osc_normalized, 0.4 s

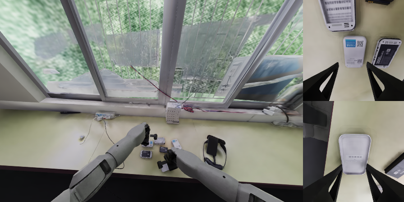R 424 -82 19, 0 0 -100, 95 31 0, 59. L 604 117 46, -1 -1 -100, -100 5 0, 74. Base. Camera 156 59 905, 77 1 -64, 0 -100 0

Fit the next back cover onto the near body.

[-0.011, 0.020, 0.020, 0.006, 0.003, 0.000, -0.15, -0.006, -0.055, 0.133, -0.088, -0.007, -0.005, -0.65, 0.000, 0.000, 0.000]
